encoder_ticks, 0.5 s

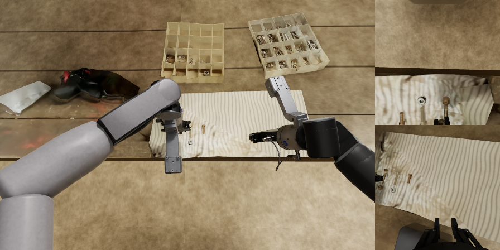R joints 70 58 -72 -99 127 52 -43, 505 -185 111, 40 28 -87, 24 -95 -20, 20. L joints -90 11 109 -55 16 -39 -58, 555 43 34, 18 -5 -98, -4 100 -6, 10. Camera 156 -7 858, 46 2 -89, 1 -100 -2
2846,2713,1233,917,3493,2639,1555,20,1025,2177,3292,1417,2225,1609,1390,10

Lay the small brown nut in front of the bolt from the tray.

2846,2713,1233,917,3493,2639,1555,20,1027,2137,3286,1431,2226,1628,1388,3
